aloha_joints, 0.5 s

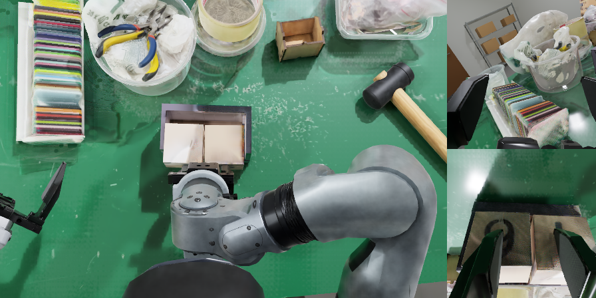R joints -140 -37 101 -39 7 29 67, 224 0 62, 42 -4 -91, 7 100 -2, 41. L joints -63 116 -109 -13 -48 -75 10, 248 213 130, 83 -55 9, -47 -77 -43, 81. Camera 130 -7 746, 18 -3 -98, -5 -100 2
[-1.094, 2.027, -1.905, -0.233, -0.841, -1.317, 0.181, 0.99, -2.437, -0.653, 1.761, -0.672, 0.130, 0.502, 1.167, 0.50]

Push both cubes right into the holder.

[-1.094, 2.027, -1.905, -0.233, -0.841, -1.317, 0.181, 0.99, -2.413, -0.679, 1.800, -0.554, 0.085, 0.361, 1.157, 0.49]
